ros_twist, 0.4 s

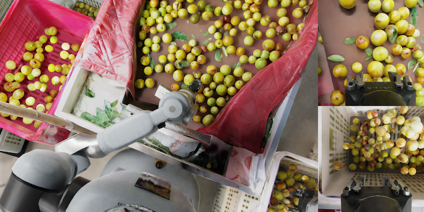R 179 -462 89, 0 0 -100, -100 -10 0, 41. L 438 -24 29, 48 -14 -87, 86 -11 50, 64. Camera 140 9 1160, 16 7 -98, 37 -93 0

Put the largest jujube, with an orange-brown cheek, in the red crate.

right_twist: {linear: {x: 0.000, y: 0.000, z: 0.000}, angular: {x: 0.00, y: 0.00, z: 0.00}}
right_gripper: {position: 0.041}
left_twist: {linear: {x: 0.020, y: -0.005, z: -0.034}, angular: {x: 0.00, y: 0.00, z: 0.00}}
left_gripper: {position: 0.056}
